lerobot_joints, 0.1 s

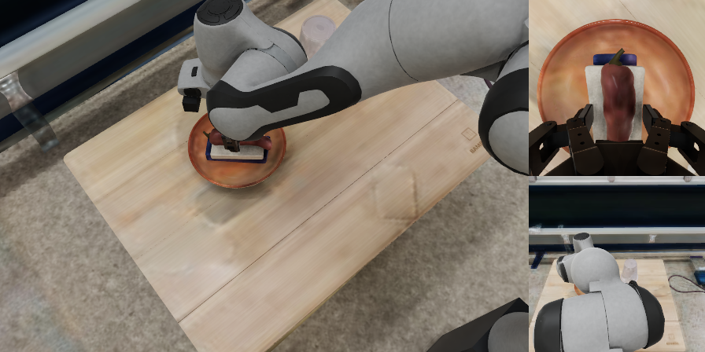R joints 1 36 12 -98 -10 133 -72, 659 140 85, 0 -1 -100, 70 -71 0, 56. Camera 213 420 890, 37 -29 -89, -64 -77 -2
{"j1.pos": 1.5, "j2.pos": 36.2, "j3.pos": 12.1, "j4.pos": -97.9, "j5.pos": -10.0, "j6.pos": 132.8, "j7.pos": -71.6, "grip.pos": 66}

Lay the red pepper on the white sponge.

{"j1.pos": 1.0, "j2.pos": 34.5, "j3.pos": 12.6, "j4.pos": -98.5, "j5.pos": -9.3, "j6.pos": 132.4, "j7.pos": -72.1, "grip.pos": 66}
